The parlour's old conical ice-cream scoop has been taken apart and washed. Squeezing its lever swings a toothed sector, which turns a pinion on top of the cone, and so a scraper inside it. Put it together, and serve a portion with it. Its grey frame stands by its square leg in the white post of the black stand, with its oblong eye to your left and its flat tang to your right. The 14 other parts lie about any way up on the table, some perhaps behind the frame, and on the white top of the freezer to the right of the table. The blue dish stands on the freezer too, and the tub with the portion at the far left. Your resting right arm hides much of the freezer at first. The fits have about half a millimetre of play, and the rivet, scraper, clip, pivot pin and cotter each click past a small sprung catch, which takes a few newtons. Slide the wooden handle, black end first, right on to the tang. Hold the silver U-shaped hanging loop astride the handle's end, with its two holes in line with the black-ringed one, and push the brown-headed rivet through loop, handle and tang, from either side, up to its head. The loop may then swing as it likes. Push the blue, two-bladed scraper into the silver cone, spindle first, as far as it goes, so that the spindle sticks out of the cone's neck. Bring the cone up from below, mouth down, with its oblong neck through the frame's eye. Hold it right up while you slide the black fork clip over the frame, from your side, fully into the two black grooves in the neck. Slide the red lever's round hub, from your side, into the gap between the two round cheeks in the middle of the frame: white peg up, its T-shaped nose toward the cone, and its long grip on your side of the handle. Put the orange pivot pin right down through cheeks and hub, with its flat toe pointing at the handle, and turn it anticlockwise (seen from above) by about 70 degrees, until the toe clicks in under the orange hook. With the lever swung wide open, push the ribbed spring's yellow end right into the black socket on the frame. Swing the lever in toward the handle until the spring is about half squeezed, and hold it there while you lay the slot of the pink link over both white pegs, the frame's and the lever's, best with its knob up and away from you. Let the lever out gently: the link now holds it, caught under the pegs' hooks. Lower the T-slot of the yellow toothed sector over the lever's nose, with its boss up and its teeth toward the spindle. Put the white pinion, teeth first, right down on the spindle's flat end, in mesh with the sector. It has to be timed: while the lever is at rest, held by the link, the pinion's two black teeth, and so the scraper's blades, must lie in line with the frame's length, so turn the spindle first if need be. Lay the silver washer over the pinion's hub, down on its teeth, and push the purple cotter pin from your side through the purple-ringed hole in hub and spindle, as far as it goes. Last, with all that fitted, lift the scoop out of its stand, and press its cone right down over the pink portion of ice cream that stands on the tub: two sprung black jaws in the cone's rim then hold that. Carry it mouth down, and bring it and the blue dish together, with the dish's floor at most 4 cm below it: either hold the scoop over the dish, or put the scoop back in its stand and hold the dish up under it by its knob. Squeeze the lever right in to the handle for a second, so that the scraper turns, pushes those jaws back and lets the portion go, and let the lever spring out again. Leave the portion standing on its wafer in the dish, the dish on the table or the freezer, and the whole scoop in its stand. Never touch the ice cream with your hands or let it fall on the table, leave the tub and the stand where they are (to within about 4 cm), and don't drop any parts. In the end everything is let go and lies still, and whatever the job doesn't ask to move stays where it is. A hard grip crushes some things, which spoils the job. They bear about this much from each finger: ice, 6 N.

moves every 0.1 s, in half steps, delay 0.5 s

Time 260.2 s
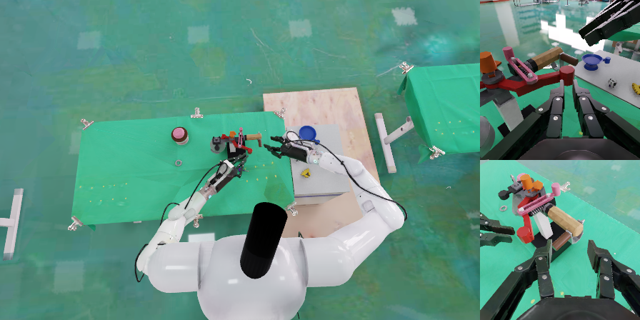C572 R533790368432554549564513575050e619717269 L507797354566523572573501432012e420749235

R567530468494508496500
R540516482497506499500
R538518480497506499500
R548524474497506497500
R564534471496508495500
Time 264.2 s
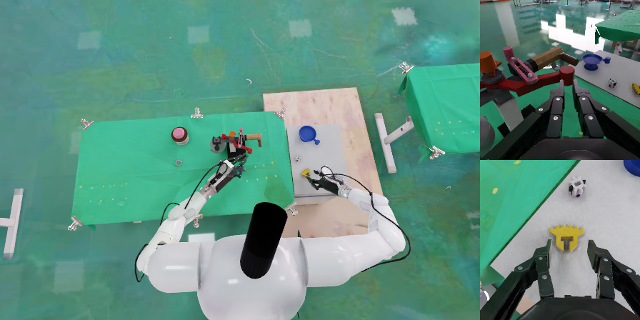C572 R595840340461577551579500561050e620724252 L507797354566523572573501432012e420749235

hold
R496510506
R491516512
R489516510
R491512510
R494512506
R492512507
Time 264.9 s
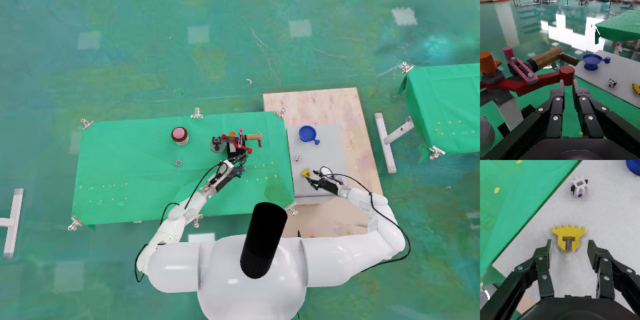C572 R594841340461577551579500561050e619725253 L507797354566523572573501432012e420749235

R493508505
R494508506
R496510506
R495508504
R496504501500498500460
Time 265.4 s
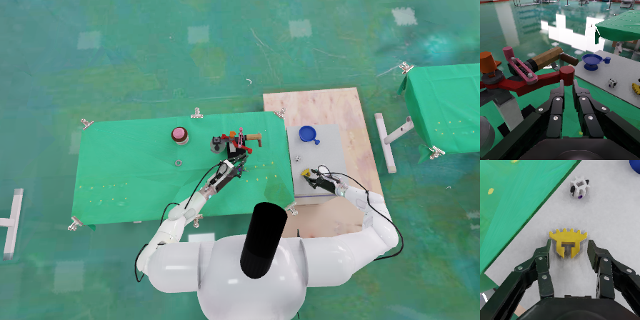C572 R592844343461577551579500561050e616728256 L507797354566523572573501432012e420749235

R500502500500498500460
R502500499500500500462
R501502497499500498468
R501502497499500498468
R505502496499500498468
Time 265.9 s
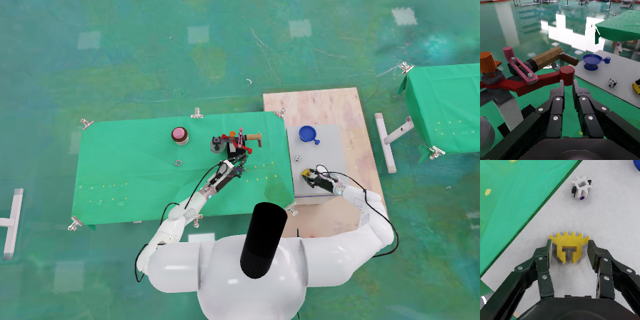C572 R591846344460576551579500561039e615730258 L507797354566523572573501432012e420749235

R505502496
R503502497
hold
hold
hold
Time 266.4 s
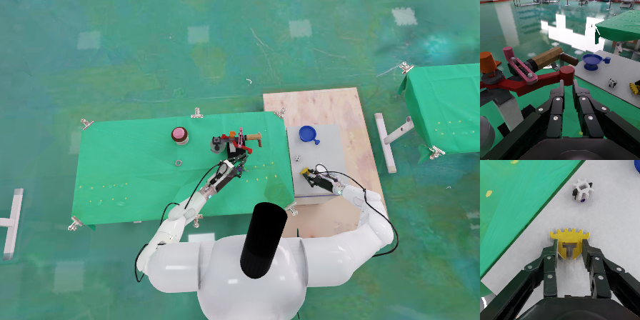C572 R591846344460577551579500562033e615730258 L507797354566523572573501432012e420749235

R500496500498508507490 L489476487504502494538
R499490498494516513490 L476450475509504488538
R496486499495520515490 L468442469511504488527
R495488504499510509490 L479468482506502494508
R494484506498512511490 L481466481504502494500
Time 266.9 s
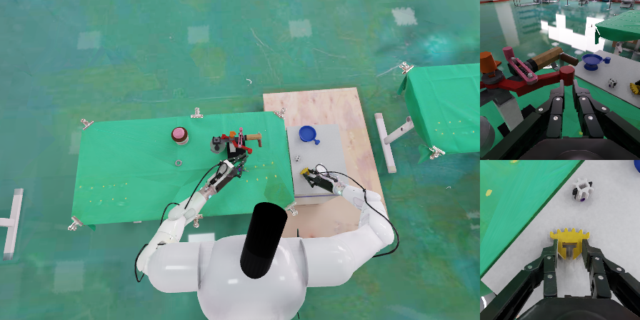C572 R591846344461577551579500562033e615730257 L507797354566523572573501432012e420749234

R491474510495516517490 L474450475507502491500
R486472509496516518490 L470440470511504490500
R494482506500510511490 L483464483506502494500
R487480507498510513490 L479466484504502494500
R485472505496514518490 L476450475507504491500
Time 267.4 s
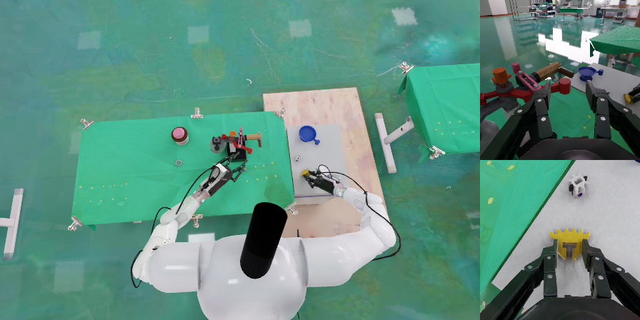C572 R591845342460576552586511550033e616729255 L502786348569513571571499430049e417747230

R484466508496516518490 L470438470511504490500
R490478508498510511490 L481466481507502495500
R487476507498510511490 L481466483504502494500
R481468507496512518490 L475448477507502491500
R479464505495514521490 L470438470509504490500
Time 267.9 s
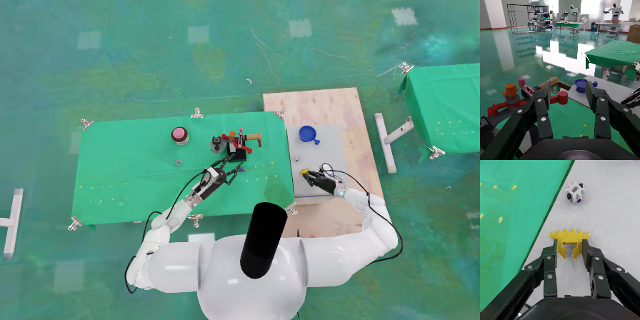C572 R589840342457573553589524539033e617728254 L496772342572502569569498428049e414744226

R489476506496510514490 L481464481507502495500
R483472506498506513490 L481464483505502496500
R477464506496510518490 L477450476506504492500
R472458506495512521490 L473436471509504490500
R482472504496506514490 L481464483506502494500
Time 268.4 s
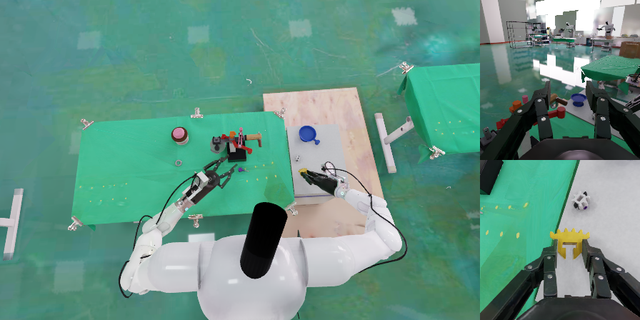C572 R585835342453570554588539527033e619726252 L490759336574492567567498426049e410741223

R482470504496506514490 L483464483504502494500
R475460507494510519490 L477448478508504493500
R467456503493510524490 L473436471509506490500
R480472503496504514490 L481462483504504494500
R470462500492506520490 L480448479506506494500
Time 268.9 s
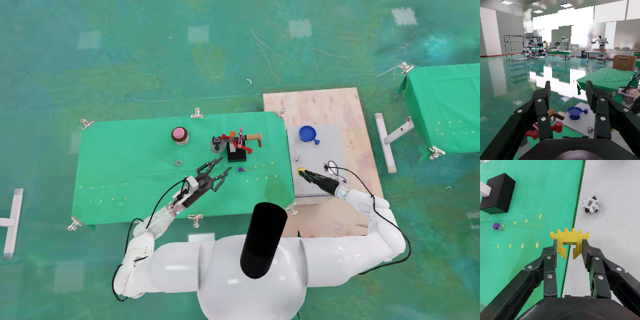C572 R581829341448566554584551519033e620724250 L485748330575484564565498424049e406738221

R456442501487510530490 L471418466511510490500
R445428500486508533490 L478402468513518489500
R444426498486508533490 L492408477513524493500
R446428498485506531490 L497446491508514497500
R447434495485502529490 L499486496
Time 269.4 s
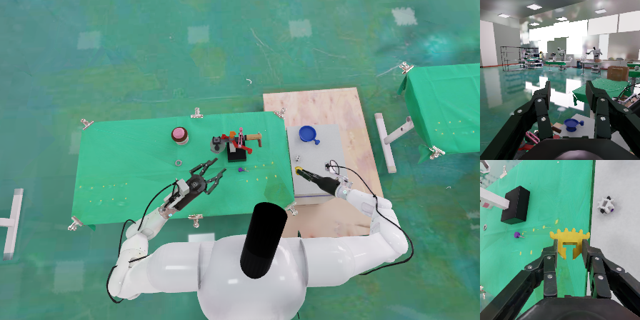C572 R576822340442562554576565507033e622723250 L481736325577476560561498421049e403734222

R460448499491500522490 L501504497
R461446503490502520490
R453442498487502524490
R456442501491500522490
R458446500488498521490
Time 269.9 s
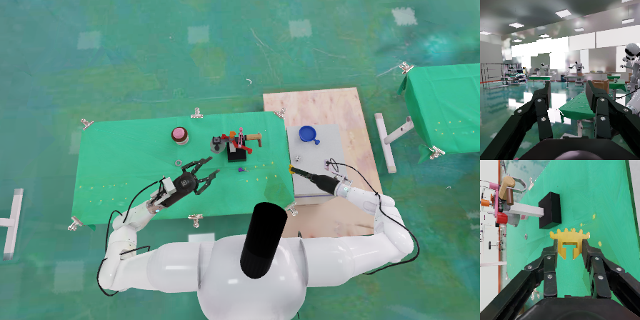C572 R563807338430552549555583491033e624719250 L477719320581467548551502414049e398731227

R451440498486498522490
R451440498488496521490
R452440496488496521490
R449438499486496522490
R447438495486494520490
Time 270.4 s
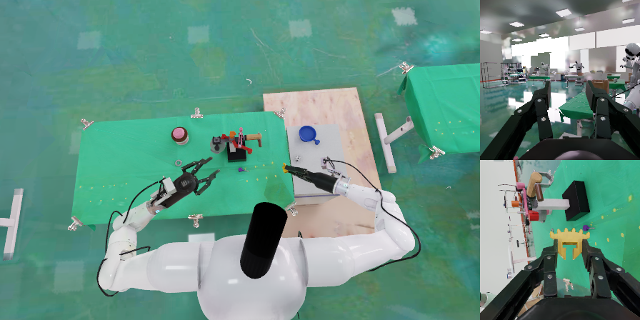C572 R553795337422544544539590480033e624718253 L477719320581467548551502414049e398731227

R447436495486494520490
R445436494486494520490
R445436494486492520490
R445434494488492519490 Le492492507
R445436494488492519490 Le492492507
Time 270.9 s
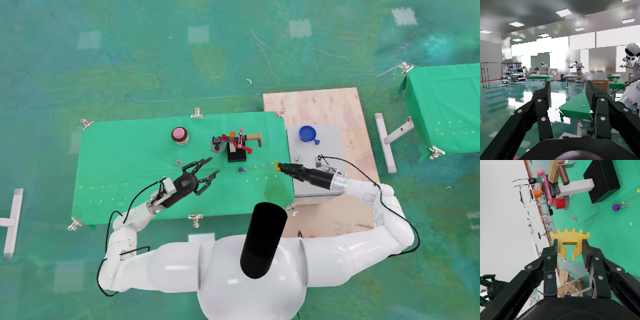C572 R542782335414535537524591467033e623717257 L477719320581467548551501414049e398730227

R444436492485490518490
R463454498492494513490
R465454497493494511490
R453446493486492515490
R444432492487490517490
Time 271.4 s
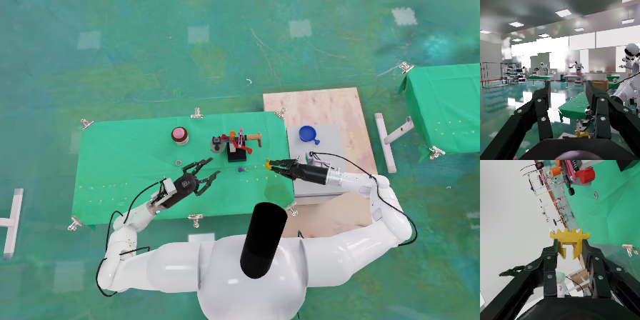C572 R529769333407526527512588454033e622717262 L478719319582467548551501414049e397730227

R462454494493492511490
R464454496493492511490
R455444493488492513490
R445434490486490515490
R464454496493492511490
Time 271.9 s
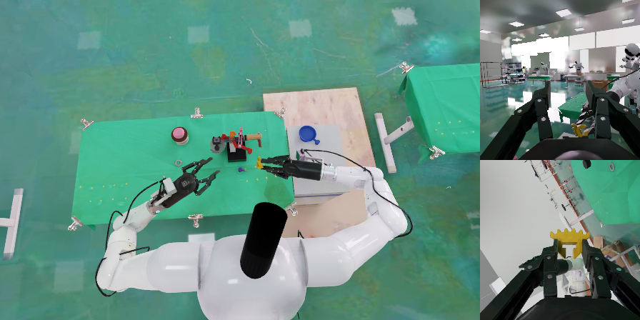C572 R519758331403518518505582443033e620717268 L478719319581467548551501414049e397730227

R463456496493492511490
R453446493488490513490
R445432490486488515490
R464452494493492511490
R465454491493492511490 Le494494506
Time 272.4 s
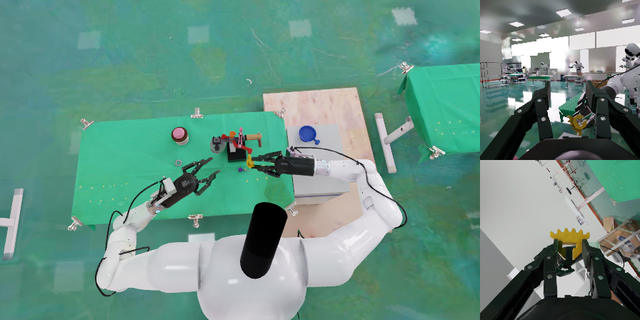C572 R509747330401511511501577436033e616718273 L478719319581467548551501414049e397730227

R456444490489490510490 Le494494506
R450436490489490512490
R464452494493492511490
R470462494494494508490
R473462495494494506490e490492519
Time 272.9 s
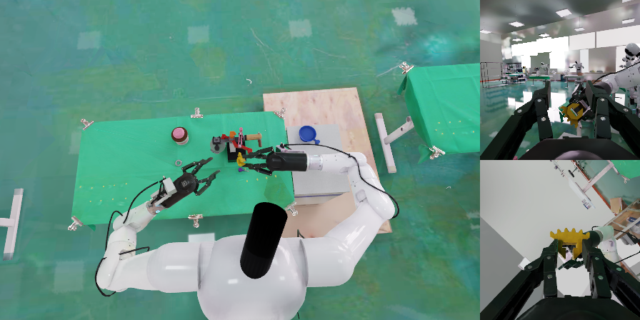C572 R500738328400503503500569427033e612719279 L478719319581467548551502414049e396729227

R475462494494494506490e490490519
R478468497496496506490
R482472496498496505490
R486476496498496505490
R488476496498496505490
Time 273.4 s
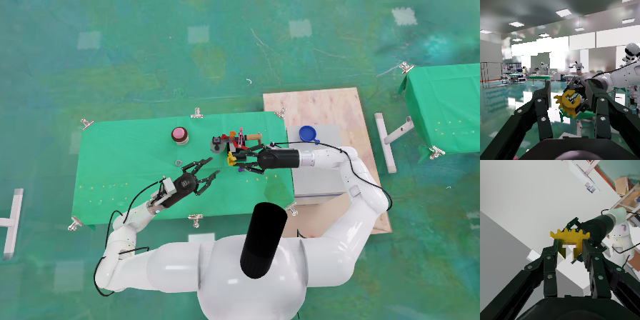C572 R491728326400497497500562422033e608719284 L478719319581467548551501414049e396729227

R488478496
R488478496499498504490
R489478498498498505490
R492482496
R495486498
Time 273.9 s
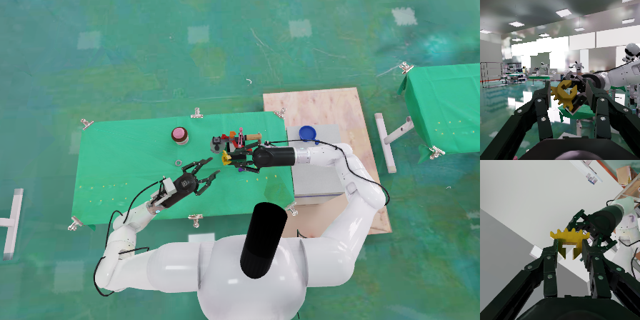C572 R487724326400494494501559419033e606718286 L478719319581467548551501414049e396729227

R497490499
R499490498
R499490498
R499490498
R499492498
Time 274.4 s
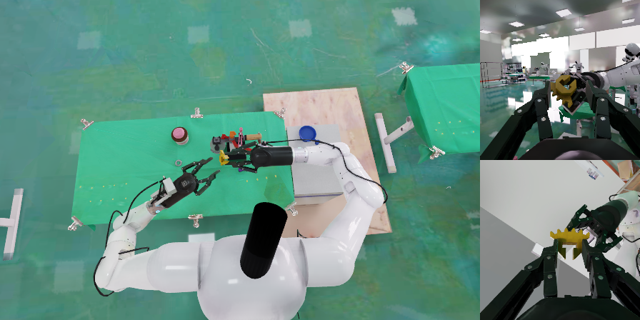C572 R485722325401492493501558418033e605718287 L478719319581467548551501414049e396729227

R500494500
R500496500
hold
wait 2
L509496507
L517494511502498499500
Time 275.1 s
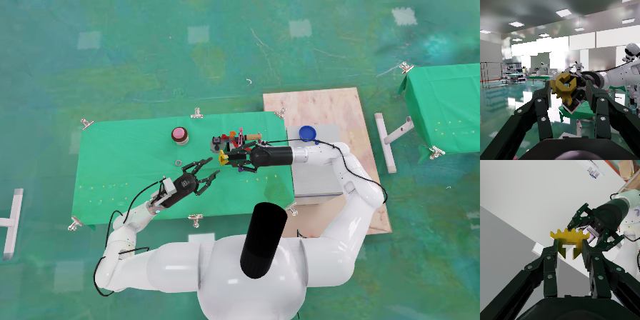C572 R485721325401491493501558418033e605718287 L478719319581467548551501414049e396729227

L519492510
L515496507
L513498506
L512496504
L513494506
L515494505
L511498502
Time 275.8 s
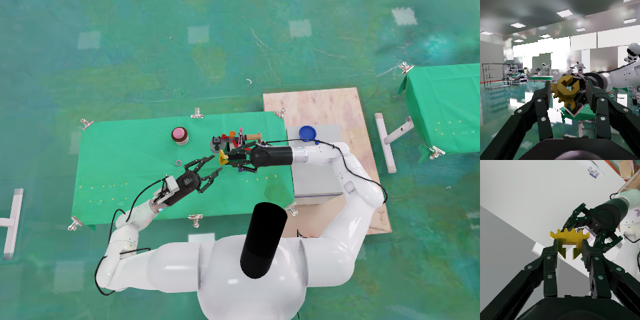C572 R485721325401491493501558418033e605718287 L480718322581467548552502415049e396729228

L506500500502500499460
L502500499502500499460
L502500499500500500462
L500500500500500500468
L500500500500500500468
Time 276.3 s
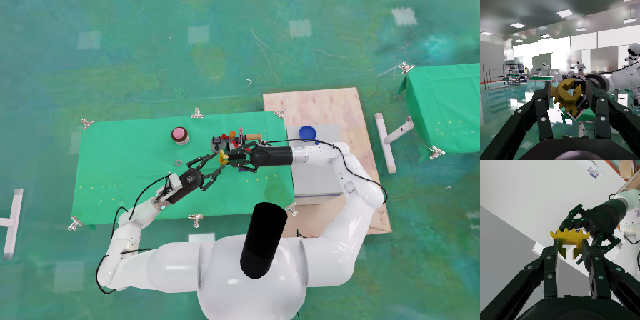C572 R485721325401491493501558418033e605718287 L483717324581467548552502415049e397730228

L500500500500500500468
hold
hold
hold
hold
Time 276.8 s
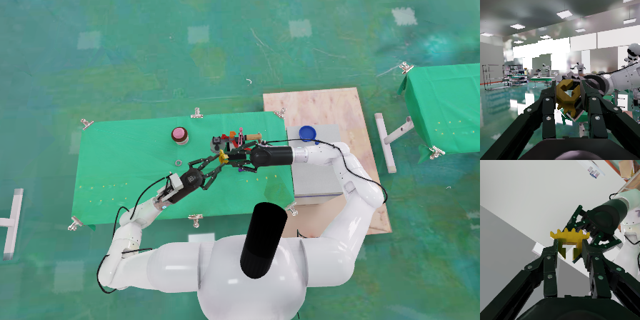C572 R485721325401491493500558418033e605718287 L483716323581466548552503415033e397731228

R500500500500500500514
R500500500500500500510
R500500500500500500507
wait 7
R509500501
R517502500
R531502504
R542502506
R533508510514508504500 L500524517492504513490
R518514509528514507500 L499546534487508528490
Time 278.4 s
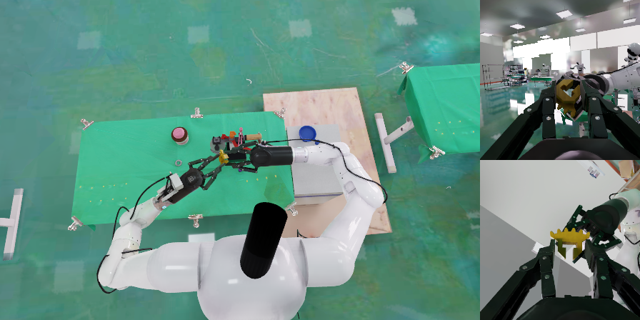C572 R485721325401491493501558418042e606718287 L483717323581466548552503415033e397730229

R510534509529518503500 L495550546487508534490
R505544515525522500500 L496548550486508533490
R504532511515514499500 L497530533492506520490
R502542512514514497500 L494528536492504520490
R498554520521518495500 L495538546486504526490
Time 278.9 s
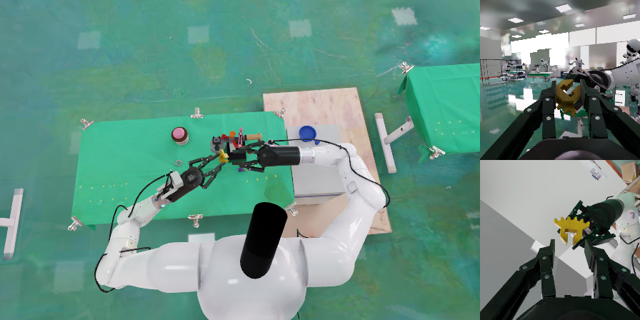C572 R492722326401489496495567426042e607719284 L483721327585476548550502413033e394727232

R496554514513514493500 L491528546491502522490
R495554515512514492500 L492530543492502520490
R494562519517516488500 L493540551487502524490
R495568517513514489500 L491532552489500523490
R494566519512514487500 L492534549491500522490
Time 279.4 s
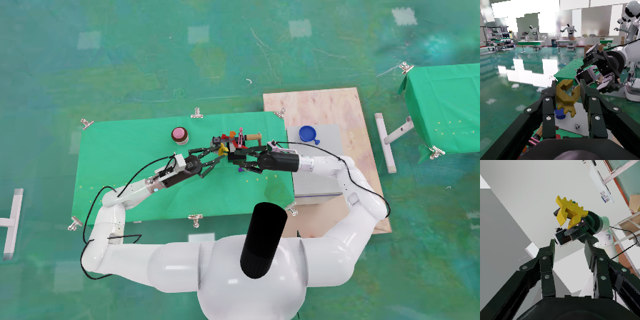C572 R492732330401490509486580442042e609725276 L482730339590501544544502410033e388717244

R490570520512514485500 L493542551491500522490
R490574519512514485500 L494542555491498522490
R494546513507508491500 L498528530495500515490
R493544509506506492500 L500530530495500515490
R491558518510510486500 L499548539490498519490
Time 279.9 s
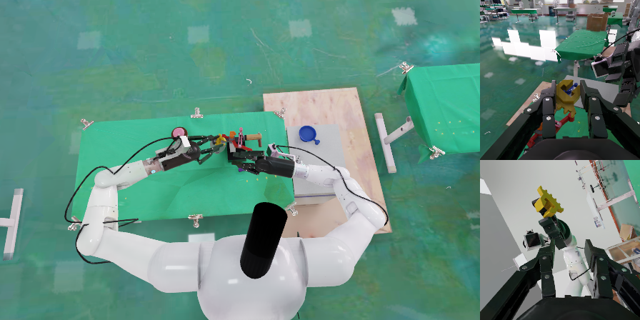C572 R491747334402497521488589455042e609730270 L480739351588522542543501410033e387711257

R488576519509512484500 L500552549490498520490
R491544510505506490500 L500532530494500513490
R491544512505506490500 L502536525495500510490
R491560518507508485500 L502556529492498513490
R487574517507510483500 L504564535491498516490
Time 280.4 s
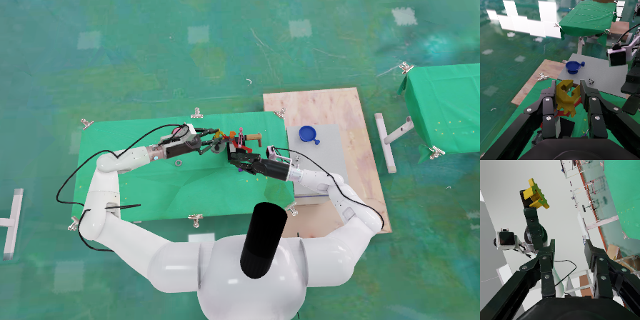C572 R489762339405506530494593465042e608734266 L479748362582539541545501411033e390707268

R490544508505506490500 L504536522495500510490
R489544506502504489500 L504540518496500508490
R489560517505506483500 L504558522495498510490
R487572517506508481500 L509570525493498511490
R490544508502504489500 L505540515496500506490
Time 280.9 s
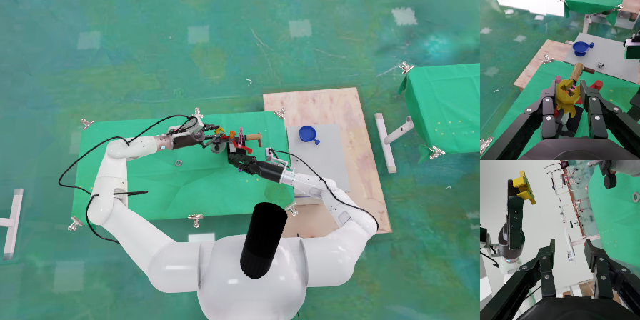C572 R486776343409515538504596471042e605738263 L478761371576552540546500411033e395705279

R489544506502504489500 L505538509498500505490
R489552512503506484500 L505546509498498505490
R488552508503504484500 L507550508
R490542508502502489500 L505542507497500503490
R493530509503502490500 L504528505
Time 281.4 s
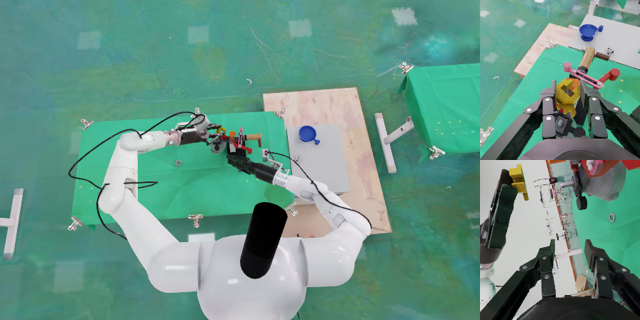C572 R484789346413524543513596474042e601741263 L480773376572559538547499412033e402707286

R497516503 L506522500500500500490
R497504499 L504522501
L504520499501498497490
L505512502
L503514501
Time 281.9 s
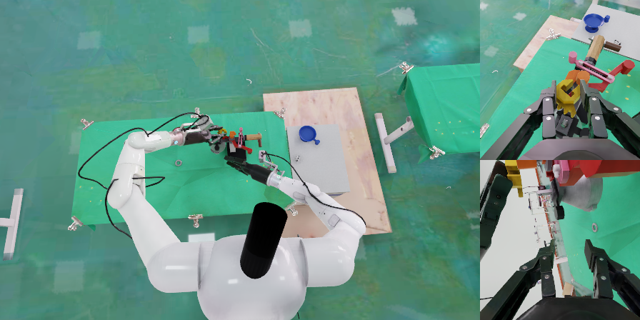C572 R482800349418532547523594476042e598742263 L480783379569561538549499413033e406710289

L501514504501500497490
L504514501
L505510496
L504500499
hold
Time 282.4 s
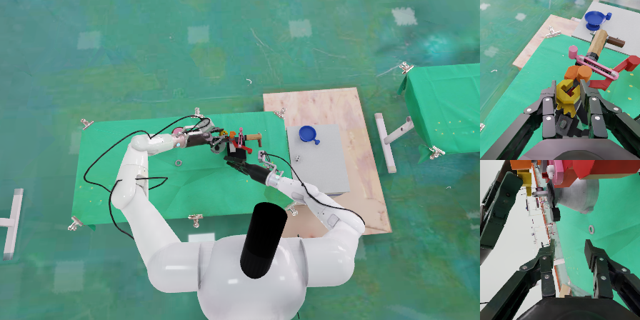C572 R482800349418533547524594476042e598743264 L481787379569560539550499413033e408712289

hold
hold
hold
L502502499504500499490
L502506499505500496490
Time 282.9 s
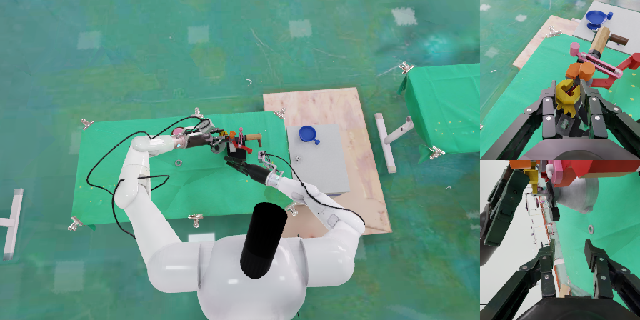C572 R482800349418533547524594476042e598743264 L481789379570560539550499413033e409714289

L497510497
L497508499501498497490
L502504499
L499506498
hold
L500502500
L500504500
L500506500
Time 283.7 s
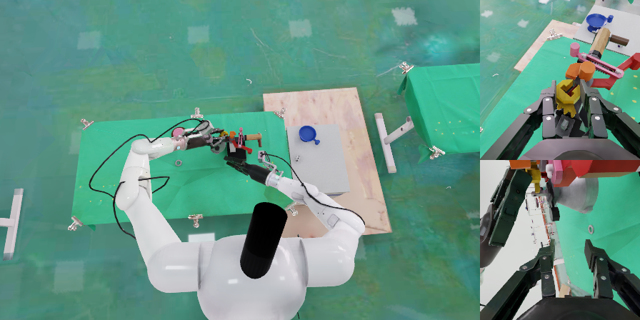C572 R482800349418533547524594476042e598743264 L481791379571557541550500413033e409716288

L500506500
L499506498
L499506498
L499508498
L500506500
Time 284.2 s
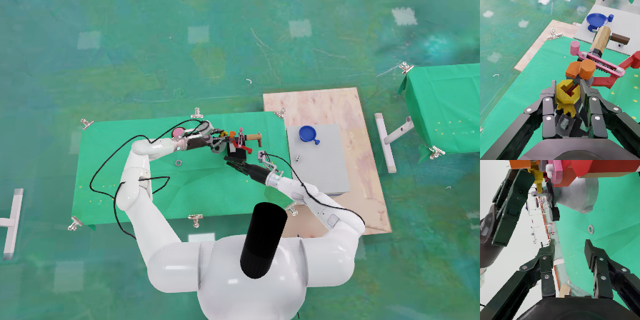C572 R482800349418533547524594476042e598743264 L481791379571557541550500413033e410717288

hold
hold
hold
hold
L500500500500500500514
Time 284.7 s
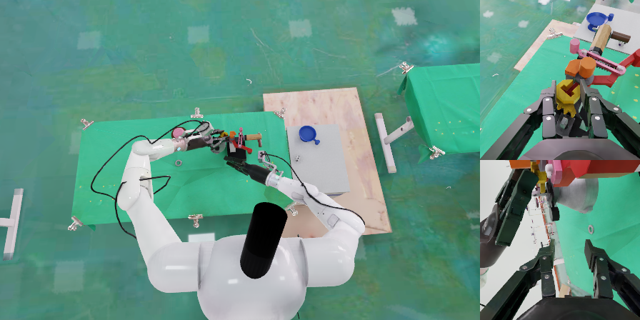C572 R482800349418533547524594476042e598743264 L481793379571557541550500413033e410717288

L500500500500500500510
L500500500500500500508
hold
hold
hold
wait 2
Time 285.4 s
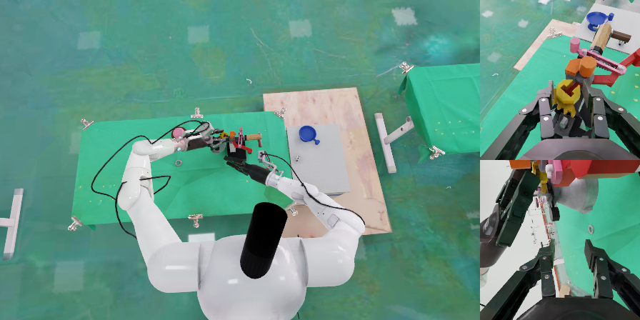C572 R482800349418533547524594476042e599741264 L481793379571557541550500413042e410717288

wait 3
R529508498500496494507 L497498497
R559516494501492485507 L492494494
R580522497501490478505 L487492494
R552514498502492487500 L490496497
R549512502502494487500 L487492492
R561518498500492483500 L481486488
R578522504503492478500 L474482488
R553516505501496485500 L483488493
R550516504499496485500 L492496496
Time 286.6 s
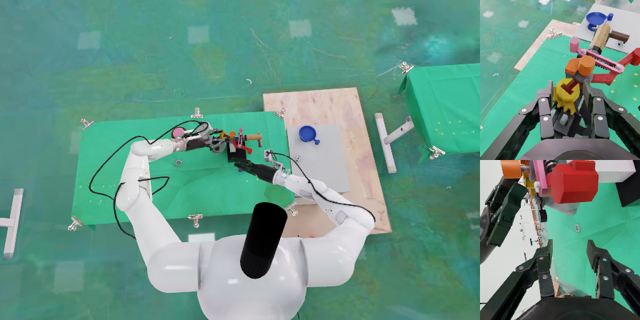C572 R493803348419541542535591478048e605735267 L480792378571557541550500413042e409716287

R558518503500494481500
R577522509500494477500
R551514505501496485500
R549514506501496485500
R561522504499496479500
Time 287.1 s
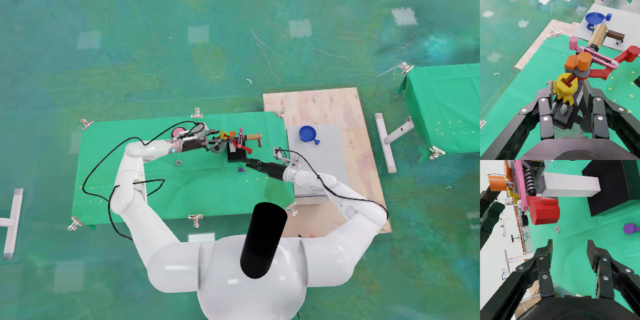C572 R505808348423552538548586480048e612726271 L477789376571557541550500413042e406715285

R576522511502496476500
R548512509503496484500
R547516507501496485500
R560522506500496481500
R576524511500498475500
